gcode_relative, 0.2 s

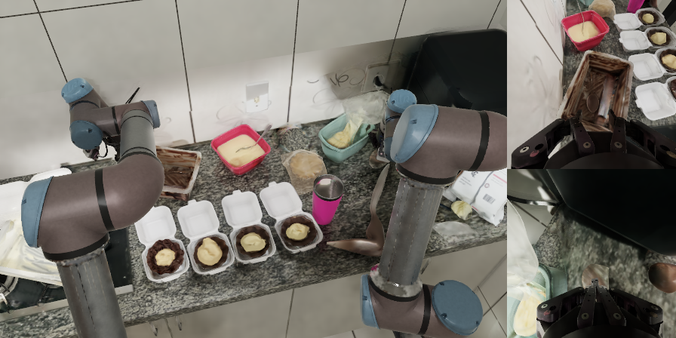R 593 -419 27, 19 -9 -98, -87 -47 -12, 0. L 688 372 110, -3 -31 -95, -100 9 1, 59. Camera -294 231 1214, 61 -15 -78, -23 -97 0

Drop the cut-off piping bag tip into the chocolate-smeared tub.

T1 G91 G1 X-0.9 Y-4.5 Z-1.4
T2 G91 G1 X0.0 Y0.0 Z0.0 A0.0 B0.0 C0.0 S58.4
